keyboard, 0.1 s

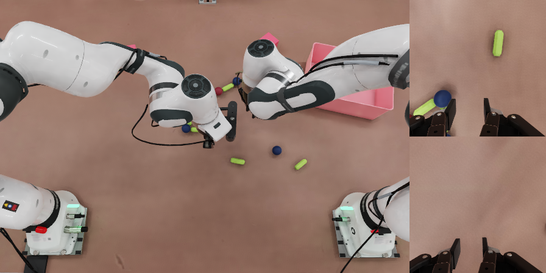R 173 964 471, 9 99 -6, 53 -10 -84, 34. L 20 935 357, 14 99 0, -8 1 -100, 42. Camera 1032, 0 93 36, 100 0 0

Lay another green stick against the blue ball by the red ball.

R> d8 r1 s8 L> d9 f1 s7 e1 x1
